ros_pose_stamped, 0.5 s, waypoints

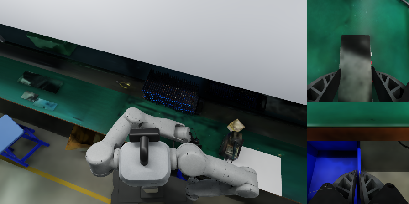R 13 -305 -66, 46 -17 -87, -34 -94 0, 3. L 174 -306 23, -9 -41 -91, -97 23 -1, 49. Camera -170 -49 1333, 48 1 -88, -1 -100 -2
right_pose: {position: {x: 0.0133, y: -0.3046, z: -0.0661}, orientation: {x: 0.952, y: -0.169, z: 0.249, w: 0.045}}
right_gripper: {position: 0.0034}
left_pose: {position: {x: 0.1744, y: -0.3064, z: 0.0235}, orientation: {x: 0.604, y: -0.767, z: 0.135, w: 0.167}}
left_gripper: {position: 0.0493}

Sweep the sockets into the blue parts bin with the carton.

right_gripper: {position: 0.0000}
left_pose: {position: {x: 0.1200, y: -0.2883, z: 0.0240}, orientation: {x: 0.594, y: -0.775, z: 0.131, w: 0.174}}
left_gripper: {position: 0.0316}
